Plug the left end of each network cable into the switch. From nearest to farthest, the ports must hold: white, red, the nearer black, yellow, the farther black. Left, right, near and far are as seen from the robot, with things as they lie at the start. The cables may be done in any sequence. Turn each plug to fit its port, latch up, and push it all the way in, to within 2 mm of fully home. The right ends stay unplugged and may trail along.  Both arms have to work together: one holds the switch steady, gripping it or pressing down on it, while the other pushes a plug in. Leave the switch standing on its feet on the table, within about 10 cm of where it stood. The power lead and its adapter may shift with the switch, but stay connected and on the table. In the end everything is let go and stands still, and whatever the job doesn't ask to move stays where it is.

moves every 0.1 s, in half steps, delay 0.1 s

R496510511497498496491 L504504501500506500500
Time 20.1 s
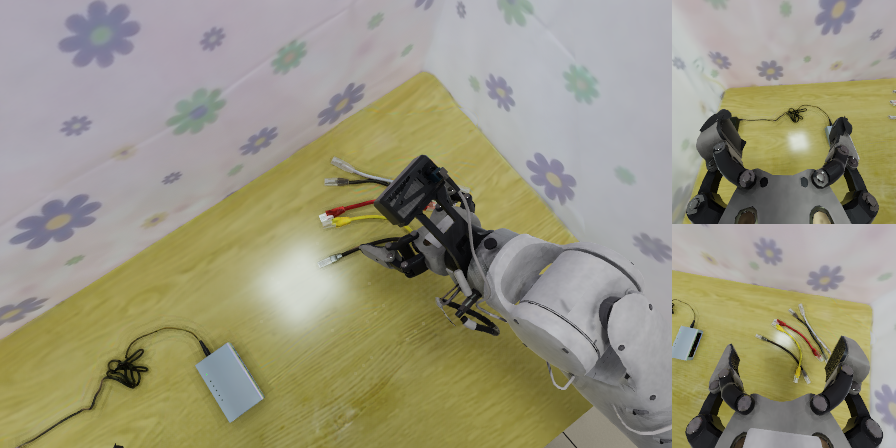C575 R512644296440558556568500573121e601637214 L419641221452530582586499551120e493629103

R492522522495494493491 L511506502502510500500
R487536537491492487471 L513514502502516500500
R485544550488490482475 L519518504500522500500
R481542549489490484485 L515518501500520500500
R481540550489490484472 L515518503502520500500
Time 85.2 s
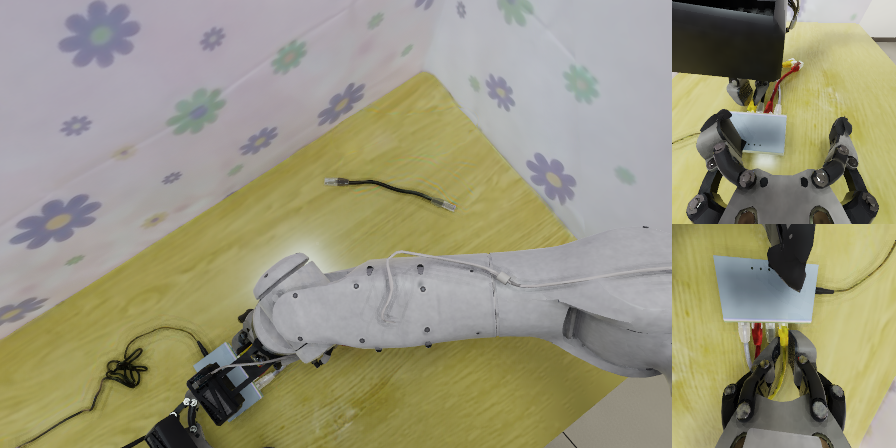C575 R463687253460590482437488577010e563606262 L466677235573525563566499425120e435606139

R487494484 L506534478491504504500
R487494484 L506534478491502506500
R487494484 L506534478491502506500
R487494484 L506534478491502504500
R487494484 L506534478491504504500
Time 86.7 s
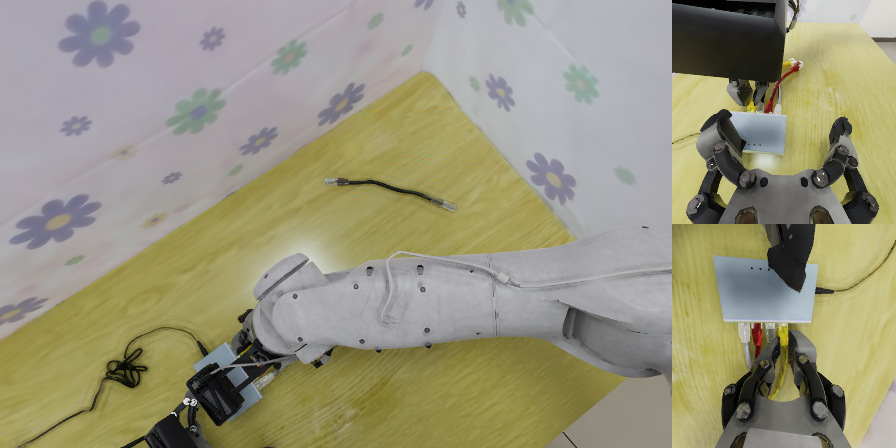C575 R463687253460590482438488577010e563606262 L466677235573525563566499424120e435606140

R488488478497496505491 L506534478491504504500
R488486478497496505491 L506534478491504504500
R488486478497498505491 L506534478491502506500
R488488478495498505491 L506534478491502506500
R488488478495496505491 L506534478491502504500
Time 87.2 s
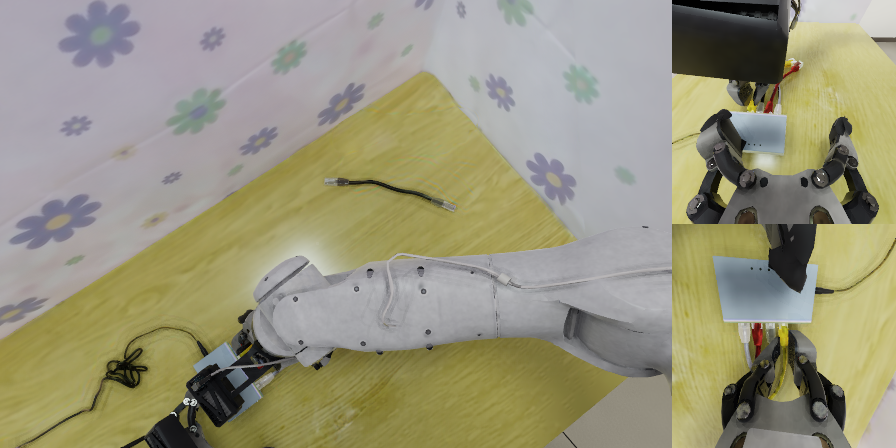C575 R463686253460590483438487577010e563606262 L466677235573525563566499424120e435606140

R488488478495496505491 L506534478493502503500
R488488478494498503491 L506534478493502503500
R488488478494498503491 L506534478491504504500
R488488478495496505491 L506534478491504504500
R488488478497496505491 L506534478491504506500
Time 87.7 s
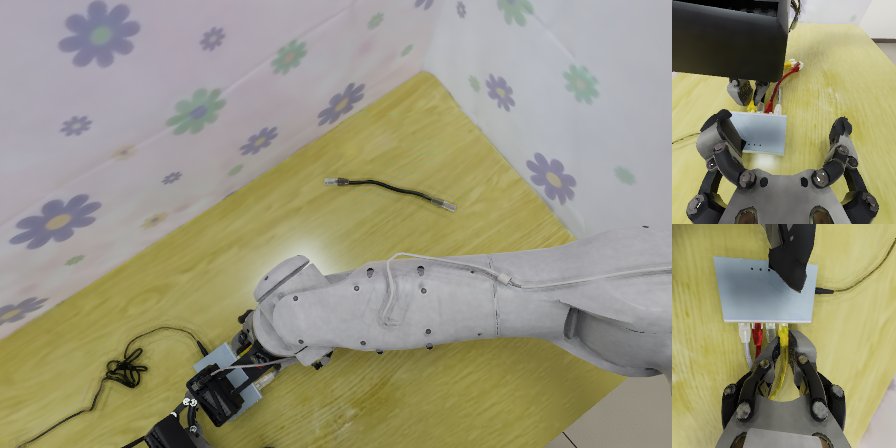C575 R463686253460590483437487577010e563606262 L466677235574524563566498424120e435607140

R488488478497498505491 L508534478491502506500
R488488478494498503491 L508534478491502506500
R488488478494496503491 L506534478491504504500
R488488478495496505491 L506534478491504504500
R488488478495498505491 L506534478491502506500
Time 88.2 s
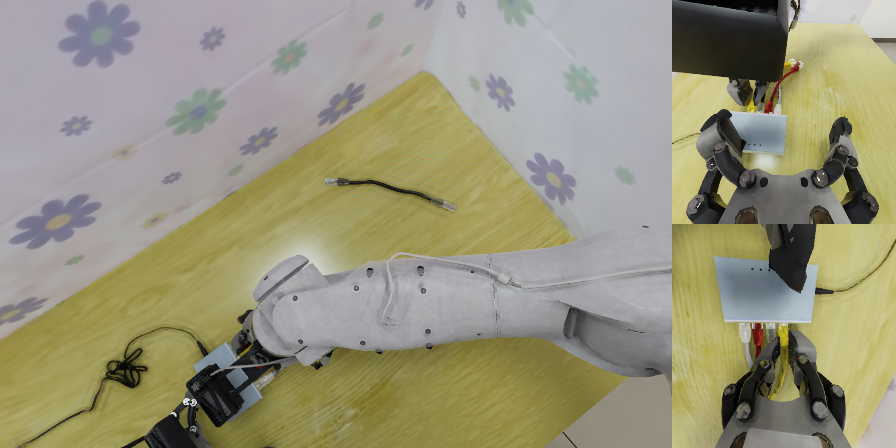C575 R463686253460590483437487577010e563606262 L466677235574524563565499424120e435607140

R488488478497498505491 L506534478491502506500
R488488478497498505491 L506534478491504504500
R488490478495496505491 L506534478491504504500
R488490478494496503491 L506534478491502506500
R488490478494498503491 L508534478491502506500
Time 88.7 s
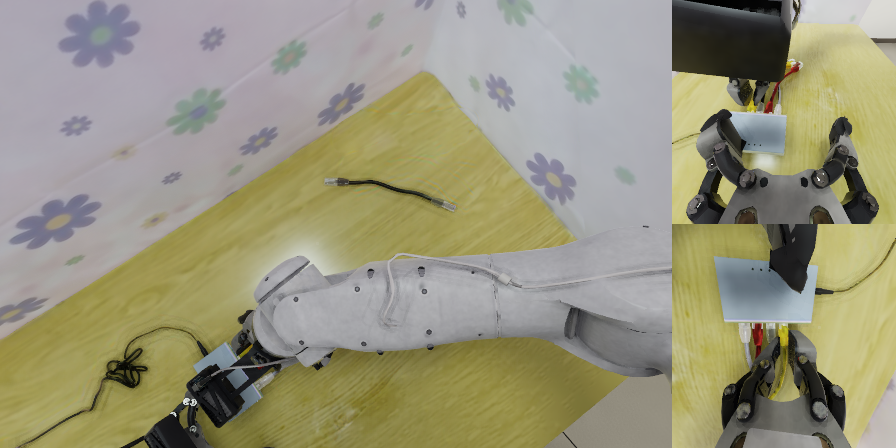C575 R463686253460590483437487577010e563606262 L466677235574524563565499424120e435607140

R488490478494498503491 L506534478491502504500
R488490478497498505491 L506534478491504504500
R488490478497498505491 L506534478491504504500
R488490478495498505491 L506534478491502504500
R488490478494498503491 L506534478491502506500
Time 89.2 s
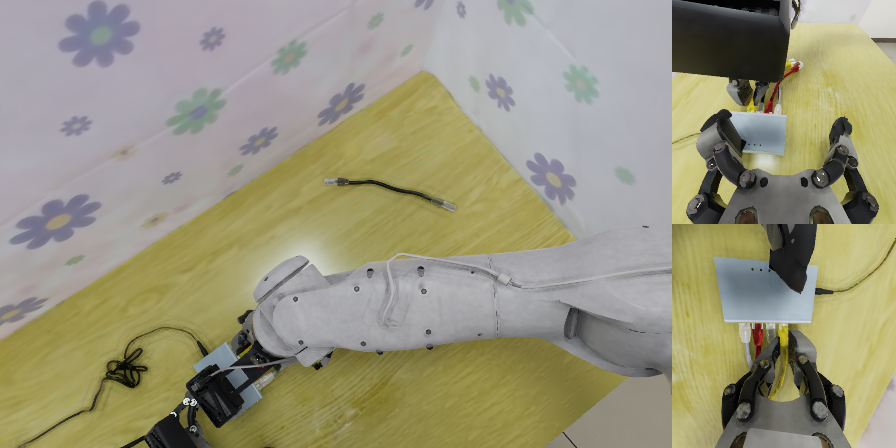C575 R463686253460590483438487577010e563606262 L466677235574524563565499424120e435607140

R488490478494498503491 L506534478491502506500
R488488478495496505491 L506534478491502504500
R488488478497496505491 L506534478491504504500
R488490478497498505491 L506534478491504504500
R488490478495498505491 L506534478491502506500
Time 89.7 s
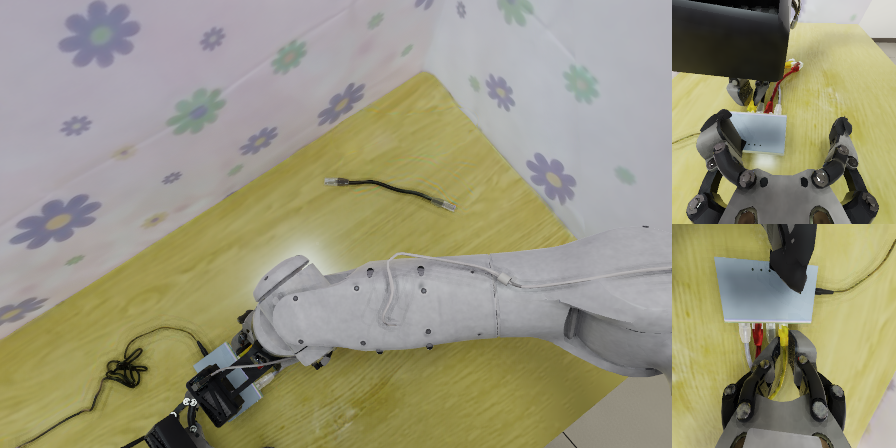C575 R463686253460590483437487577010e563606262 L466677235574524563565499424120e435607140

R488490478494498503491 L508534478491502506500
R488490478494498503491 L506534478491502504500
R488490478497496505491 L506534478491504504500
R488490478497496505491 L506534478491504504500
R488490478495498505491 L506534478491502504500
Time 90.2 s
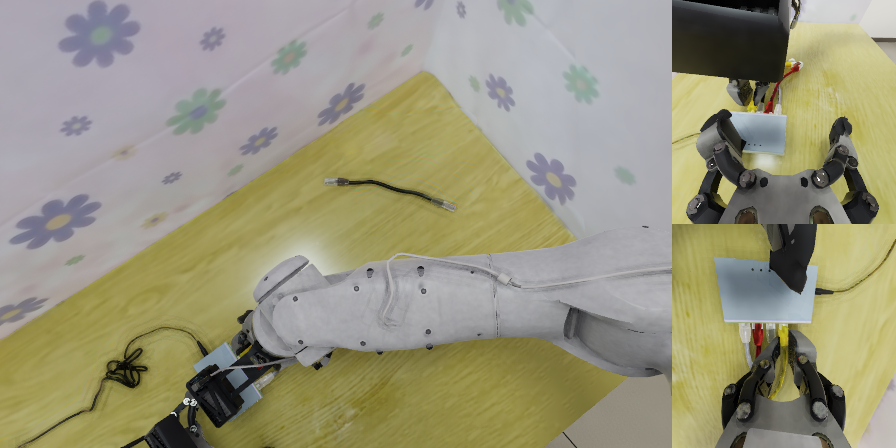C575 R463686253460590483437487577010e563606262 L466677235574524563565499424120e435607140

R488490478495498505491 L506534478491502506500
R494494491498498502514 L506534478491502506500
R500500502500500500510 L506534478491504504500
R498500502500500500507 L506534478491504504500
R500500502 L506534478491502504500
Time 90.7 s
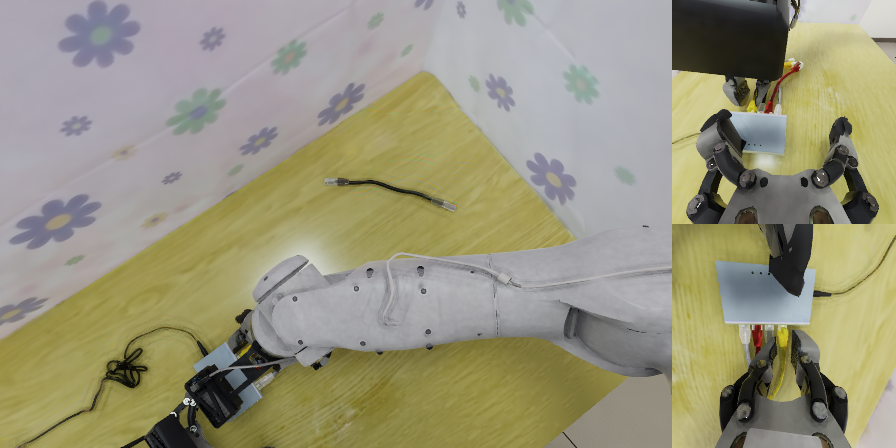C575 R463686253459590483438487577019e563606262 L466677235574524563565499424120e435607140

R502490502 L508534478491502506500
R505480503 L508534478491502506500
R506472509 L506534478491504504500
R507468515 L506534478491504504500
R517466535498508500500 L506534478491502504500
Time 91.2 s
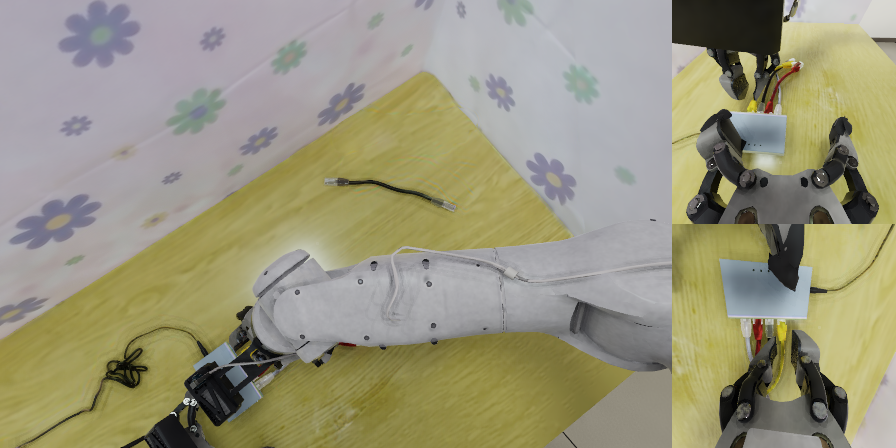C575 R464682255460590483437487577019e565604264 L466677235574524563565499424120e435607140

R526464552498516500500 L508534478491502506500
R521474545500514500500 L508534478491502506500
R521486545496516501500 L506534478491504504500
R529494554494522501500 L506534478491504504500
R535498565496524501500 L506534478491502504500
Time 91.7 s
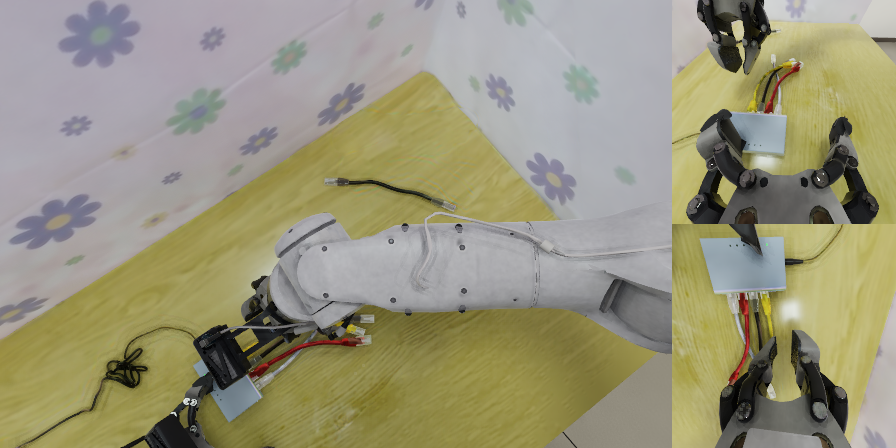C575 R470677268457589486450489586019e572602267 L466677235574524563566499424120e435607140

R534498559496524501500 L506534478491502506500
R534496561496526501500e537510501 L508534478491502506500
R534496561496526501500e533510500 L506534478491504504500
R532496559494526501500 L506534478491504504500
R535498563494526499500 L506534478491502504500
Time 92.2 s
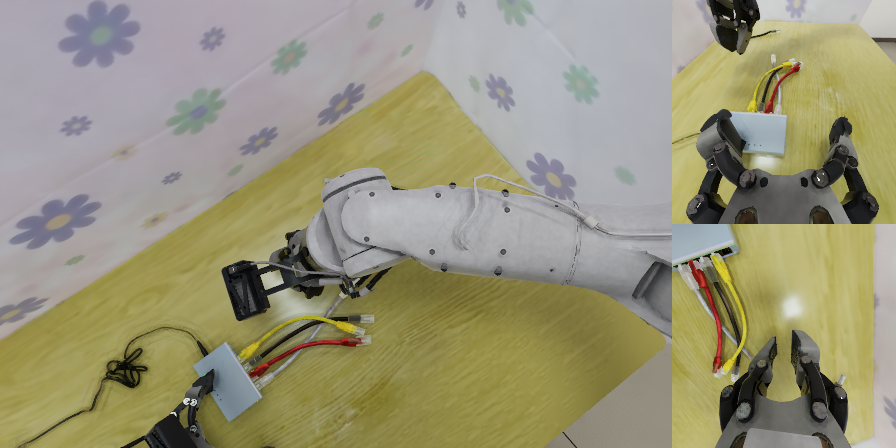C575 R478676282454589493470493595019e581603269 L466677235574524563565499424120e435607140

R535498565496526499500 L508534478491502506500
R537498564496526501500 L508534478491502506500
R537498564494526501500 L506534478491504504500
R537500564494526499500 L506534478491504504500
R535500565496524499500 L506534478491504504500
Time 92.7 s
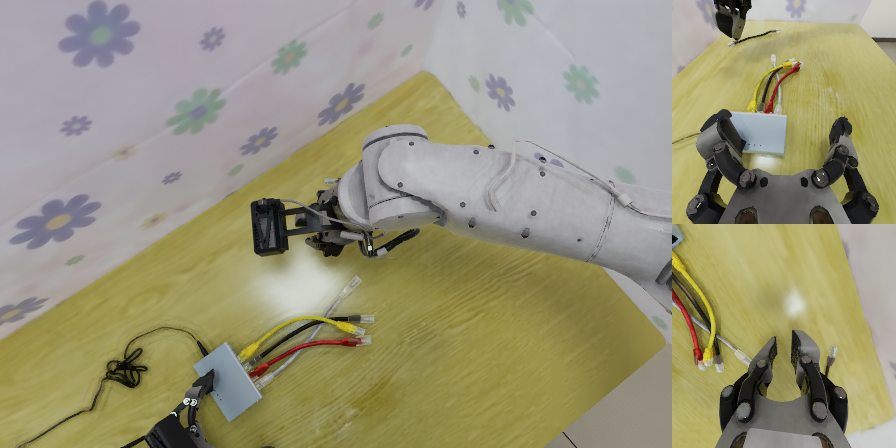C575 R487675299454589499493497600019e586602269 L466677235574524563566499424120e435607140

R537502566496522501500 L506534478491502506500
R535502563496520501500 L508534478491502506500
R531508555498512500500e501506496 L508534478491502504500
R523510544e495508497 L506534478491504504500
R519512535 L506534476491504504500
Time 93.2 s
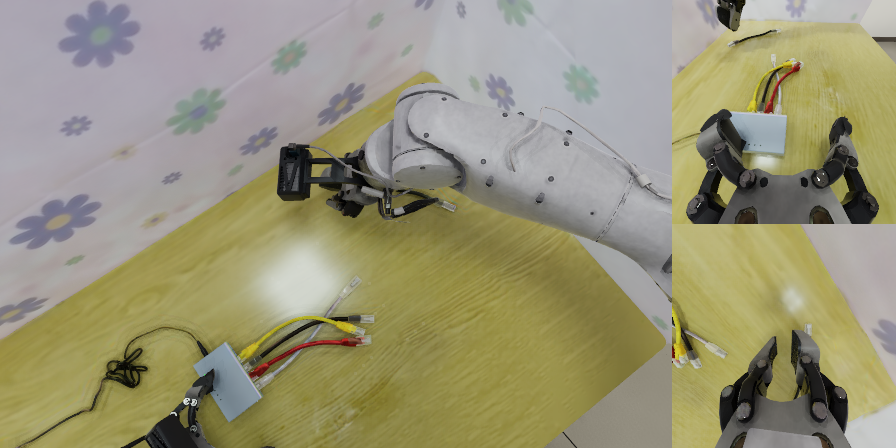C575 R495677313454589503506500600019e587601269 L466677235573524563566499425120e435607139

R516510528 L506534478491504504500
R511506526500504500500 L506534478491502504500
R507504517 L508534478491502506500
R504502511 L508534478491502506500
R505502513 L506534476491504504500
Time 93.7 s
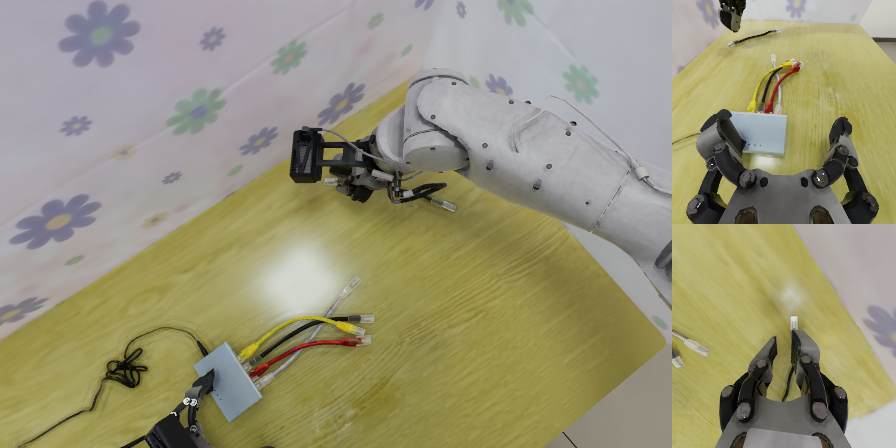C575 R498679318454589503507500600019e586602269 L466677235573524564566499425120e435607140

R507502513 L506534476491504504500
R507504513 L506534478491504504500
R507504513 L506534478491502506500
R506504511 L508534478491502506500
R503502506 L508534478491502504500
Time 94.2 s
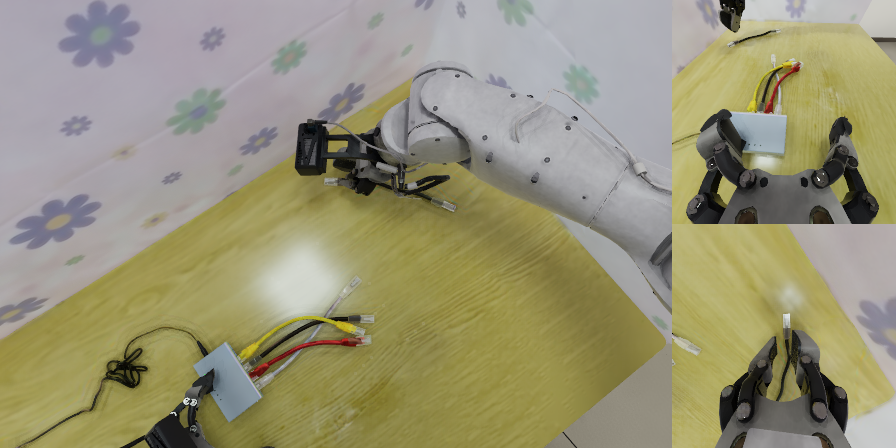C575 R499680321453588504507500600019e585601269 L466677235573524563566499425120e435607140

L506534476491504504500
L506534476491504504500
L506534478491502504500
L506534478491502504500
L506534478491504504500
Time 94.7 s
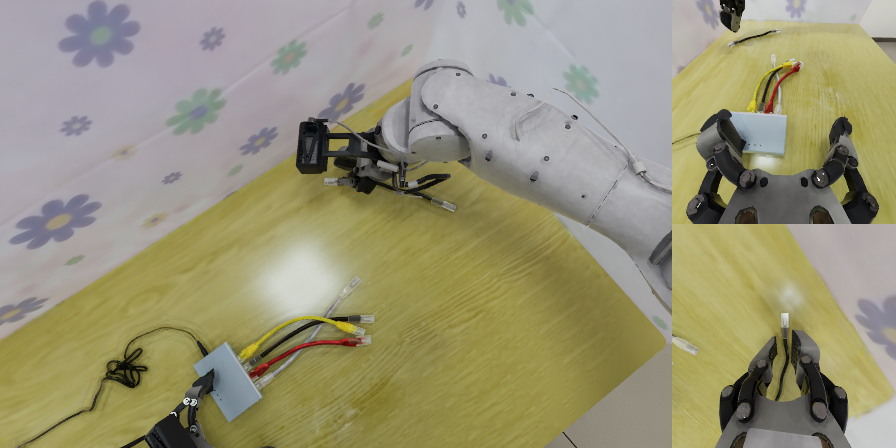C575 R499680321454588504507500600019e585601270 L466677235573524563566499425120e435607140

L508534478491504504500
L508534478491502506500
L508534478491502506500
L506534476491504504500
L506534476491504504500
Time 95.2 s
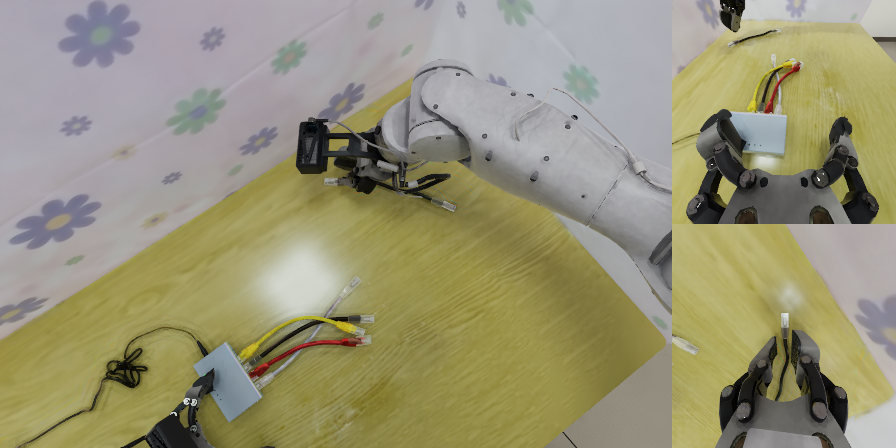C575 R499680321454588504507500600019e585601270 L466677235573524563566499425120e435607140

L506534478491502504500
L508534478491502504500
L508534478491504506500
R502510500 L506534476491504506500
R504518499500498500500 L506534476491504506500
R506524497 L508534478491502504500
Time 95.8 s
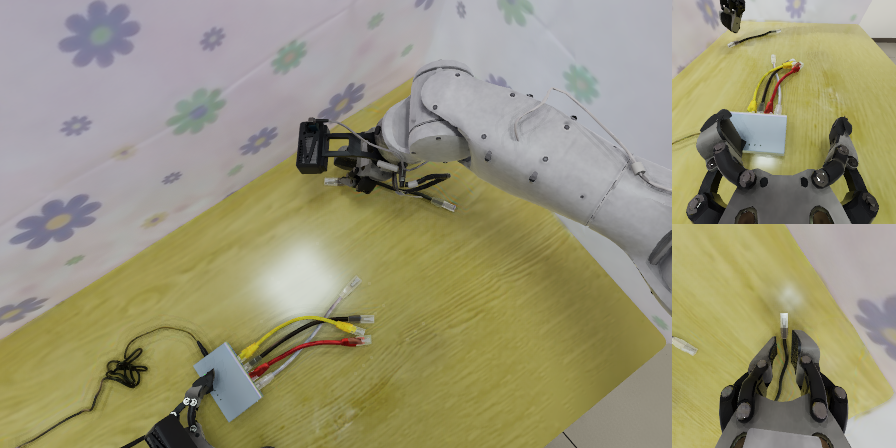C575 R500682321453588503507500600019e584602269 L466677235573524563566499424120e435607140

R504522499 L506534478491502504500
R504518497 L506534476491504506500
R502516498 L508534476491504506500
R502514498 L508534478491504504500
R502514498 L506534478491502504500
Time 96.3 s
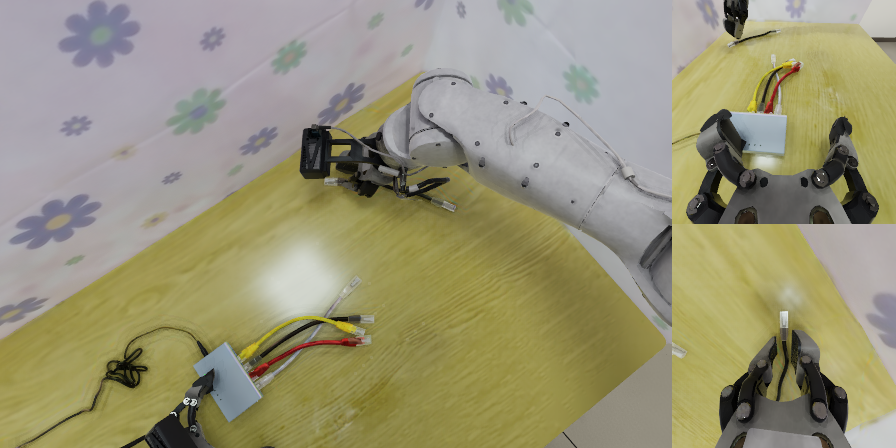C575 R500686321454588503506500600019e583603269 L466677235574524563566499424120e435607140

R502516498 L506534478491502504500
R502512498 L508534478491502506500
R502506498500500498481 L508534476491504506500
R500502498500500500481 L506534476491504504500
R500502500500500500491 L506534476491504504500
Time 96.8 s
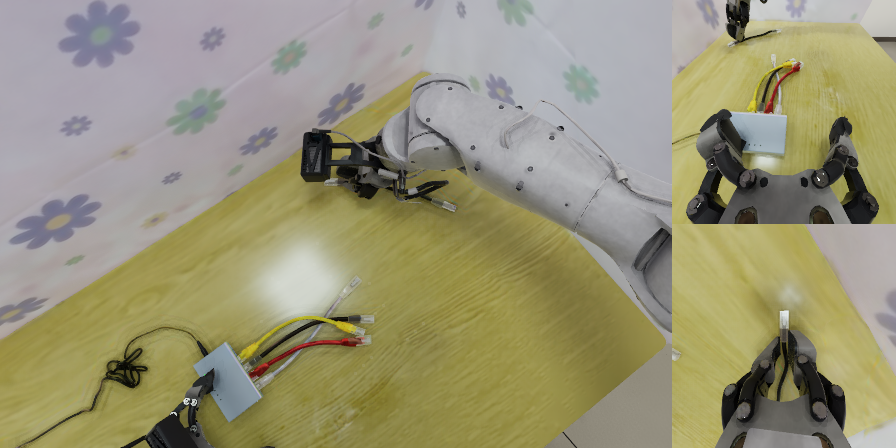C575 R500688321454589503506500600010e582603268 L466677235573524563566499424120e435607140

R500502500500500500491 L506534478491502504500
R500502500500500500491 L506534478491502504500
L506534476491504504500
L506534476491504504500
L506534478491502506500
L508534478491502506500
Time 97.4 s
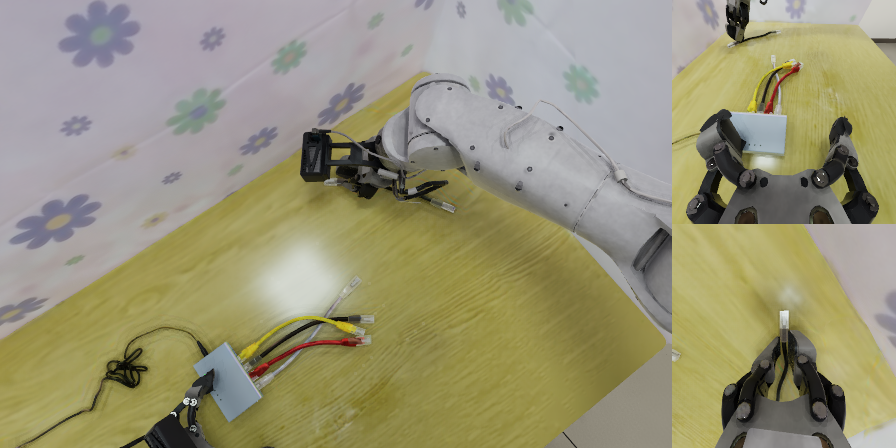C575 R500688321454589503506500600010e582603268 L466677235574524563566499424120e435607140

L508534478491502504500
L506534476491504504500
L506534476491504504500
L506534478491504504500
L506534478491502504500
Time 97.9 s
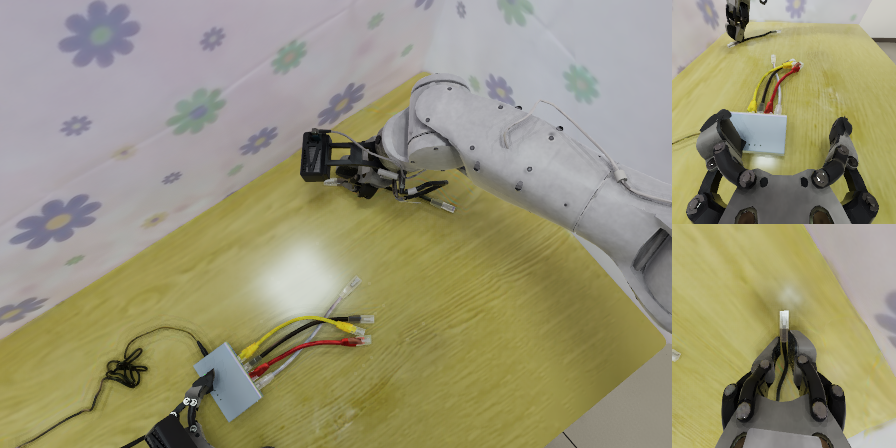C575 R500688321454589503506500600010e582603268 L466677235574524563565499424120e435607140

L506534478491502506500
L508534478491502506500
L506534476491504504500
L506534476491504504500
L506534478491502504500
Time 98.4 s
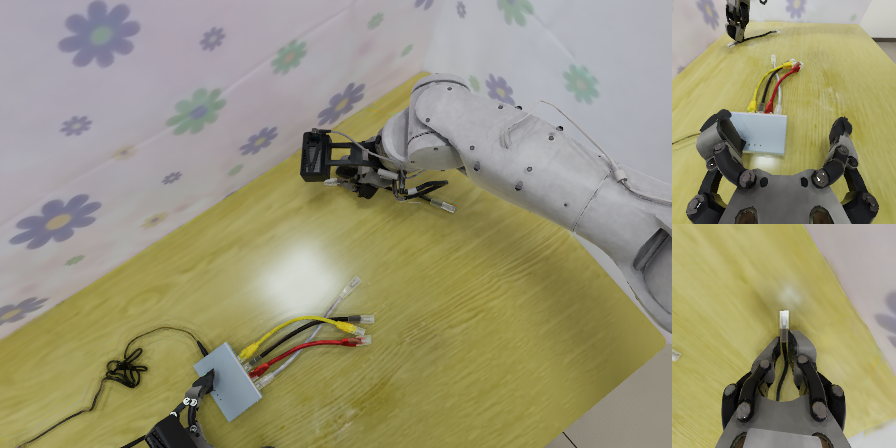C575 R500688321454589503506500600010e582603268 L466677235574524563565499424120e435607140

L506534478491502506500
L506534476491502506500
L506534476491504504500
L506534476491504504500
L506534478491502504500
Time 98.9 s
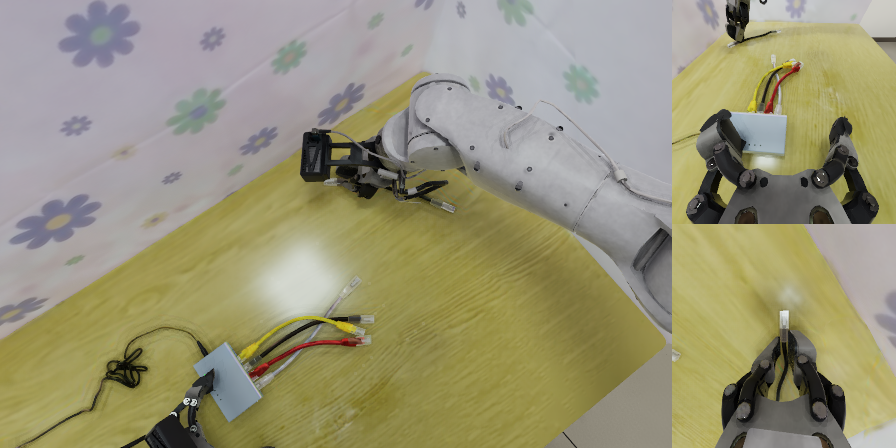C575 R500688321454589503506500600010e582603268 L466677235574524563565499424120e435607140

L506534478491502504500
L506534478491502504500
R500492498 L506534476491504504500
R500484498 L506534476491504504500
R491462485 L506534478491502506500
R483444475 L508534478489502506500
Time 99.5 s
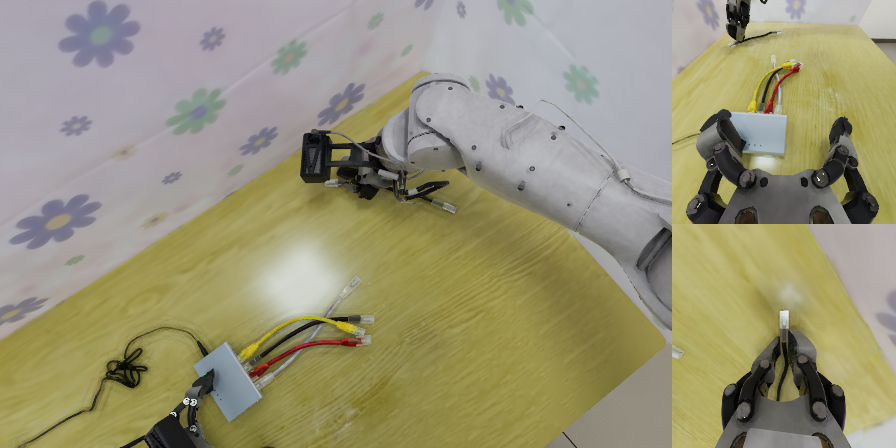C575 R501685320455589503507500600010e584603269 L466677235574524564566499424120e435607140

R466436450501496504491 L508534476489502504500
R458440431 L506534476491504504500
R455454427499486504491 L506534476491504504500
R460468432499476504491 L506534476491504504500
R479482465500486502491 L506534476491504504500
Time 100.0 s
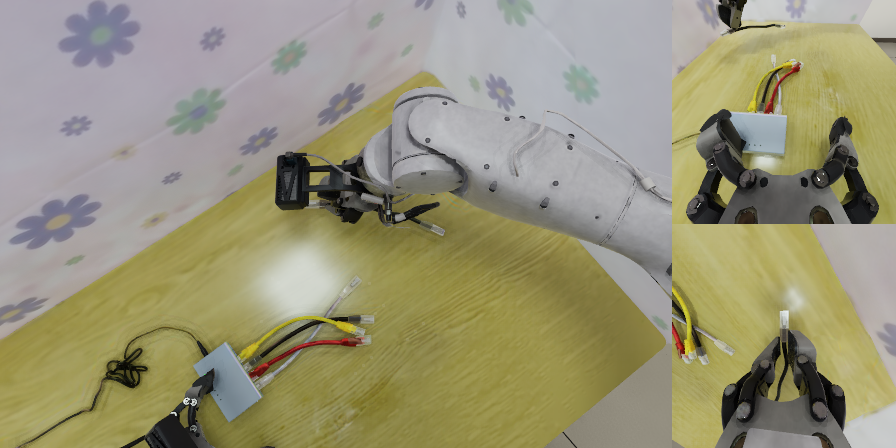C575 R492674305454589499498500600010e588602269 L466677235573524564566499425120e435607140

R477490466500478502491 L506534476491504506500
R476494458498468502491 L508534476491502506500
R468494449498464502491 L508534476491502506500
R469494453500464502491e471506496 L506534476491504504500
R469494453501464504491e469504496 L506534476491504504500
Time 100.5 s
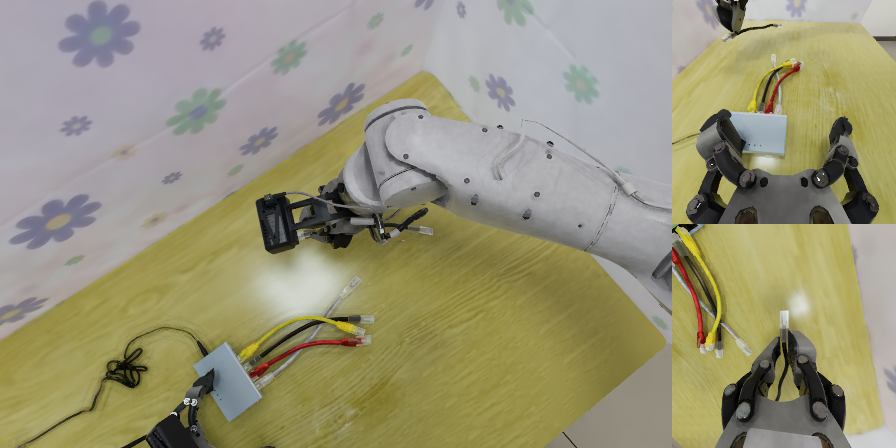C575 R486673293456588486469500595010e583602269 L466677235573524564566499425120e435607139

R468494451499466504491 L506534476491504504500
R470496453498464502491 L506534476491502504500
R468496451499464504491 L506534476491502504500
R465502448500474502491 L506534476491502504500
R464508442500482502491 L506534476491504504500
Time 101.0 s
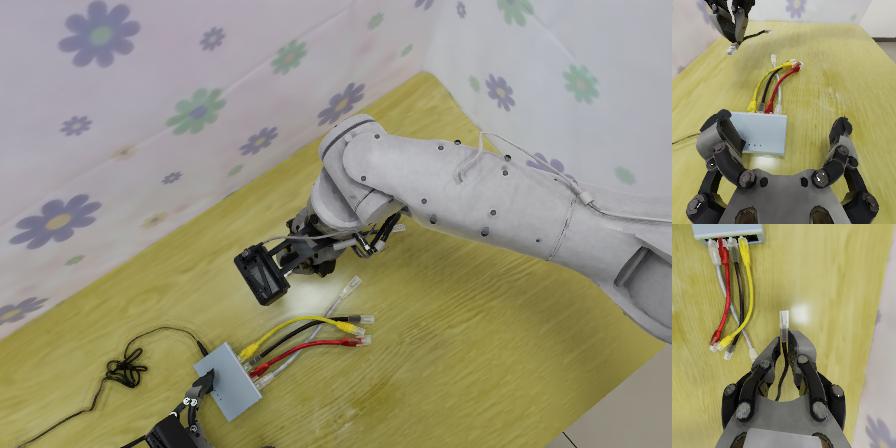C575 R478674280460587472442500582010e575602268 L466677235573524564566499425120e435607140

R473506454500488502491e480488502 L506534476491504504500
R475514456e482488501 L506534476491502504500
R473518456 L506534478491502506500
R472518448 L506534478491502506500
R481510463 L506534476491504504500
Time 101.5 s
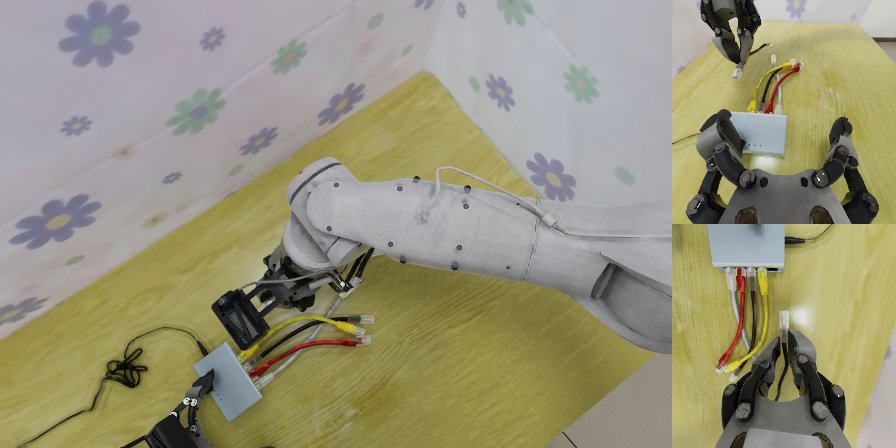C575 R472678268461587470438499579010e569602267 L466677235573524564566499425120e435607140

R485512474 L506534476491504504500
R484514479e484494499 L506534476491502504500
R486516478e482492500 L506534476489502504500
R489510488 L506534476489504504500
R488506492 L506534476491504506500
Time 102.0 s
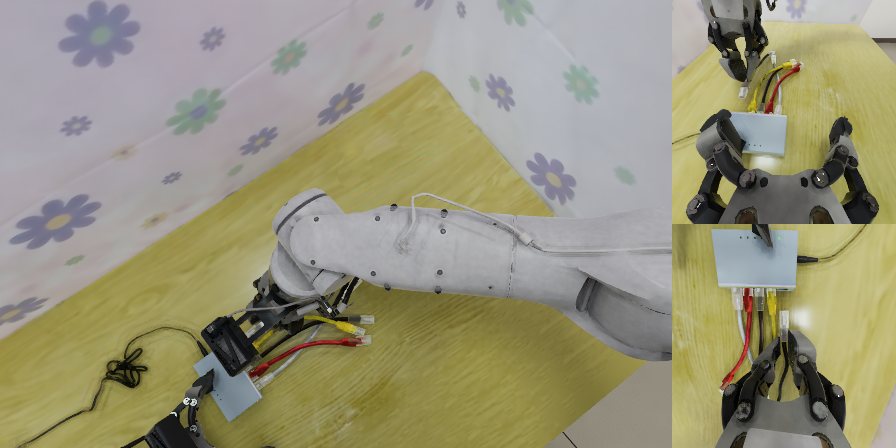C575 R468682262461587470438500578010e566603265 L466677235573524564566499425120e435607140

R490506492 L506534476491504506500
R492508491 L506534476491502504500
R492508491 L506534476491502504500
R492508491e488490500 L506534476491502504500
R493504493e489486504 L506534476491504504500
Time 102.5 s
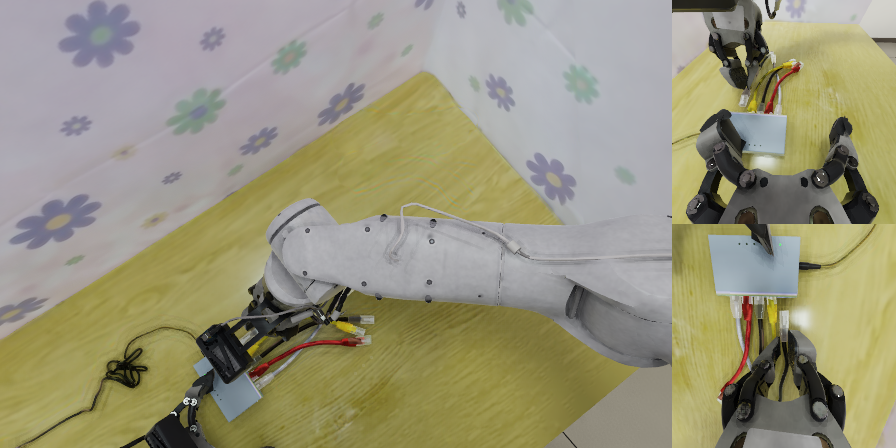C575 R466685260461587470438500579010e564603264 L466677235573524563566499425120e435607140

L506534476491504506500
R496496503 L506534476491502506500
R496496501 L506534476491502506500
R498496500 L506534476491502504500
R498496500 L506534476491504504500
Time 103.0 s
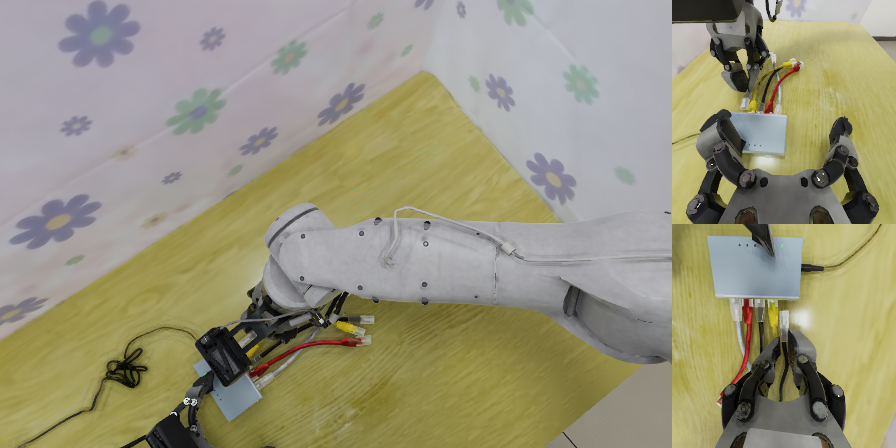C575 R466685260461587470438499578010e563602265 L466677235573524563566499425120e435607140

L506534476491504504500
L506534476491502504500
L506534476491502504500
L506534476491502504500
R496500499505496503491 L506534476491502504500
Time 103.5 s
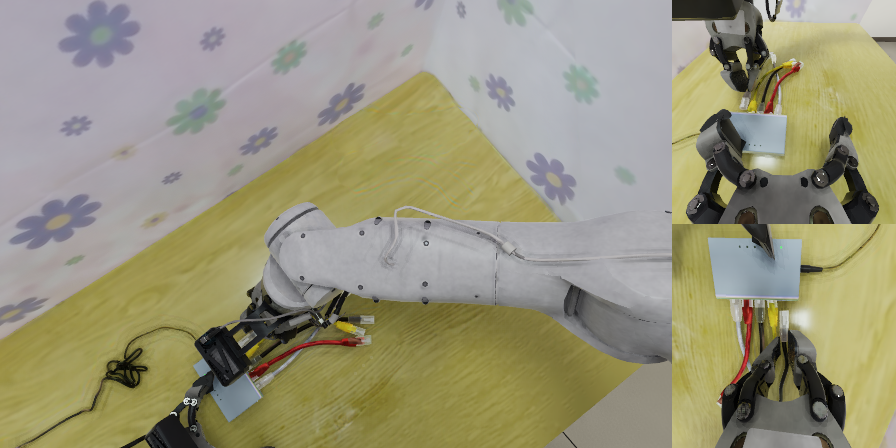C575 R466685260461587470438499578010e563602265 L466677235573524563566499424120e435607140

R491502496511494506491 L506534476491504504500
R492506491509496502491 L506534476491504504500
R495508487 L506534476491502504500
R496508491 L506534476491502504500
R497508494 L506534476491502504500
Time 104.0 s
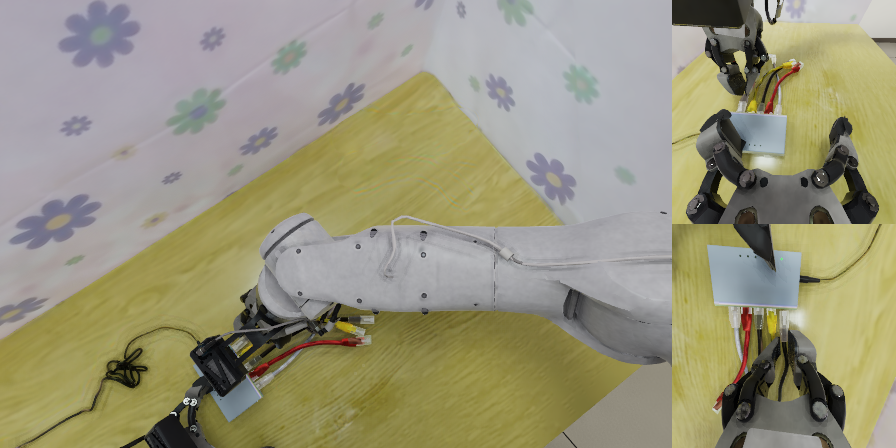C575 R464684259459587473436494577010e562602265 L466677235573524563566499425120e435607140

R497506494 L506534476491504506500
R499506494e492490502 L506534476491504506500
R499506494e493490503 L506534476491502504500
R497502493 L506534476491502504500
R494502491 L506534476491502504500
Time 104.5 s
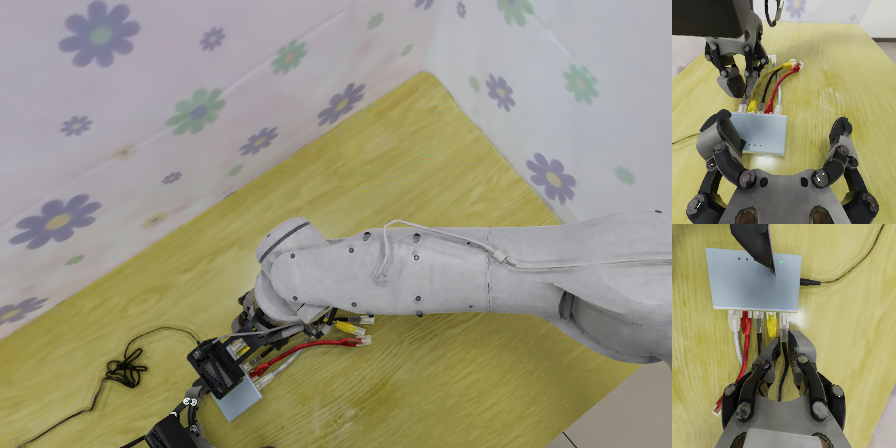C575 R463685258460588474436494577010e561601265 L466677235573524563566499425120e435607140

R492502489 L506534476491504504500
R491500485498502500491 L506534476491504504500
R490498482 L506534476491502506500
R488496480498502502491 L508534476491502506500
R486496478 L506534476491502504500
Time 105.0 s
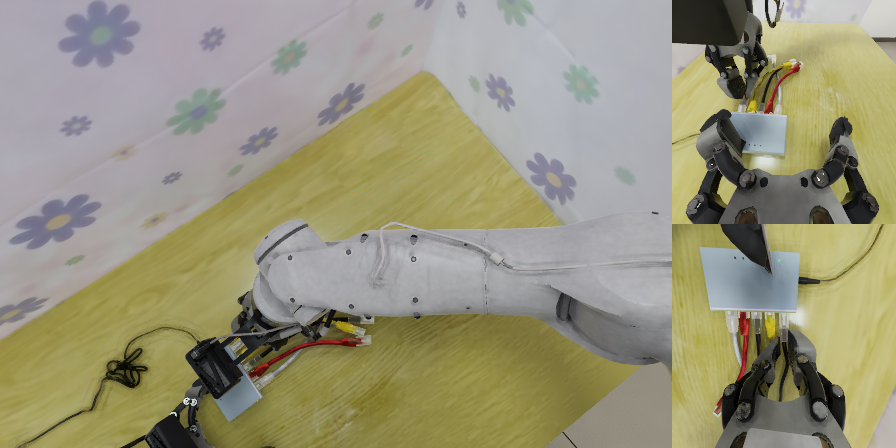C575 R463686259460589476438494578010e560601264 L466677235573524564566500425120e435607140

R483496477 L506534476491504504500
R481496475 L506534476491504504500
R481494473 L508534478491504504500
R479494474495498505491 L508534478491504504500
R481494473495498505491 L508534478491504504500
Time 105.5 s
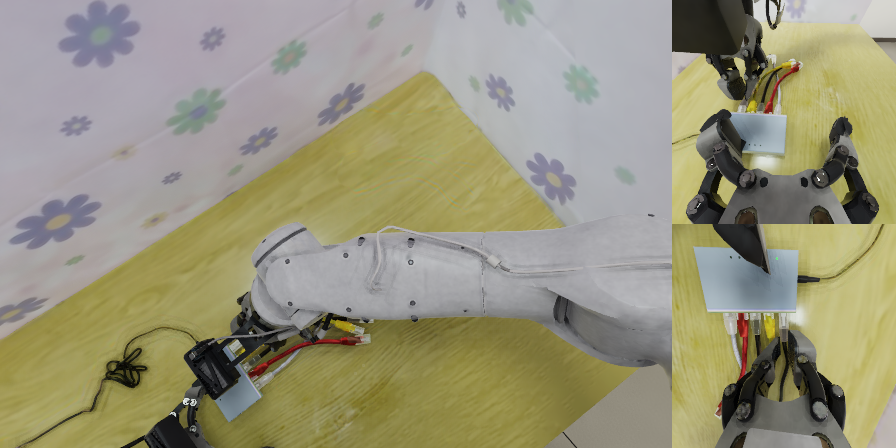C575 R462686259461589477439494579010e559601264 L466677235573524564566499425120e435607140

R481492473495498505491 L508534478489504504500
R483490473495498505491 L508534478489504506500
R483490473495498505491 L508534478491502506500
R483490473495498505491 L508534478491502504500
R483490473495496505491 L508534478491502504500
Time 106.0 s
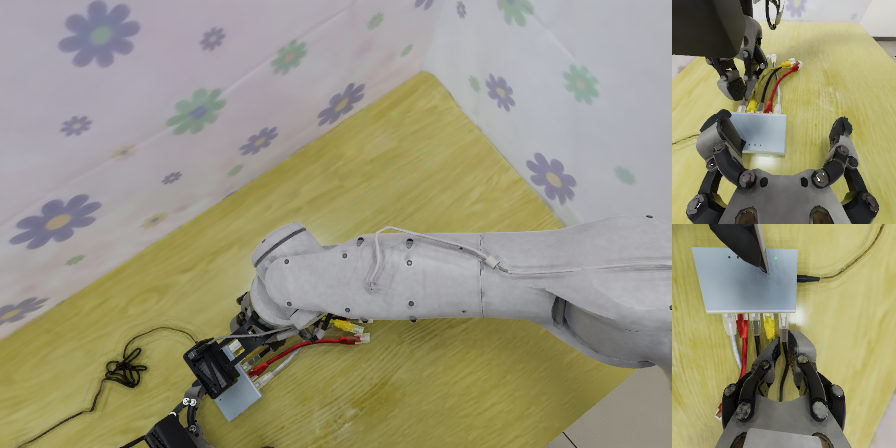C575 R462687259461589477439494579010e559601264 L466677235573524564566499425120e435607140

R483490473495496505491 L508534478491504504500
R483490473495498505491 L508534478491504504500
R491494485496498503491 L508534478491504504500
R497498494498498500491 L508534478491504504500
R502500500500500500491 L508534478491504504500
R502500502 L508534478491504506500
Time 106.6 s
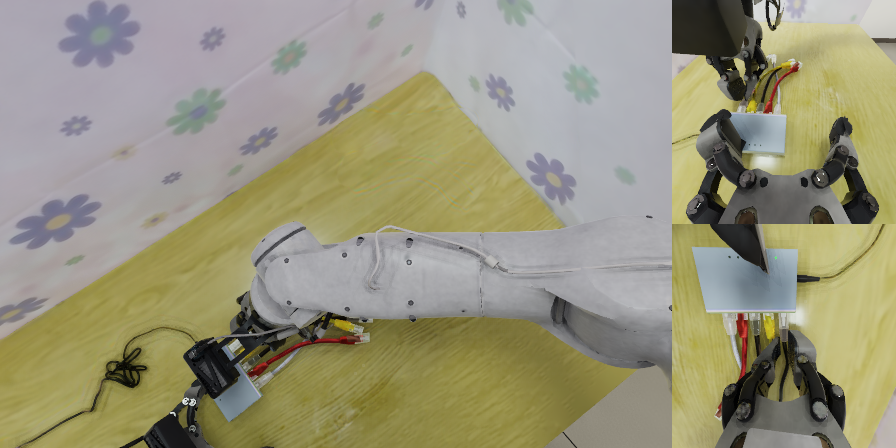C575 R462687259461589476439494579010e559601264 L465677235573524563566499425120e435607140

R505500503 L510534478491504506500
R509500506 L508534478491504506500
R514500508 L508534478491504504500
R511502504 L508534478491504504500
R507498503498496500491 L508534478491502506500
